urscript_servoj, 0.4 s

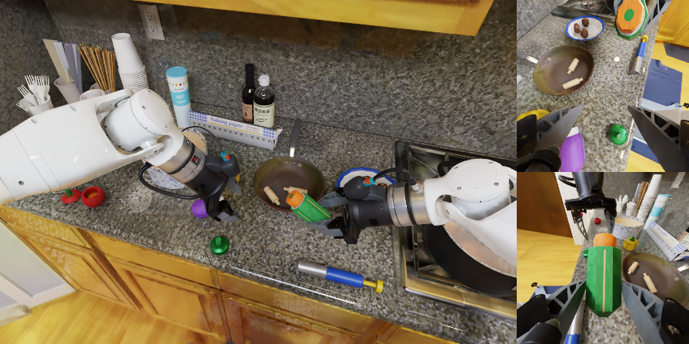R joints 31 -43 -44 -86 83 -2 53, 483 -54 141, 11 82 -56, 99 -12 1, 46. L joints -34 -38 35 -91 -67 34 -52, 485 121 121, 15 -52 -84, -96 -27 0, 73. Camera 87 -15 668, 68 15 -72, 21 -98 0
servoj([0.5355, -0.7436, -0.7712, -1.4982, 1.4525, -0.0300, 0.9267]) # right
rq_move(105) # right
servoj([-0.5995, -0.6635, 0.6156, -1.5870, -1.1689, 0.5852, -0.9145]) # left
rq_move(16) # left

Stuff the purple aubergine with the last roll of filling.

servoj([0.6248, -0.6422, -0.7453, -1.4963, 1.4466, 0.1930, 0.9839]) # right
rq_move(255) # right
servoj([-0.6167, -0.5324, 0.6654, -1.5987, -1.1402, 0.5517, -0.8995]) # left
rq_move(13) # left
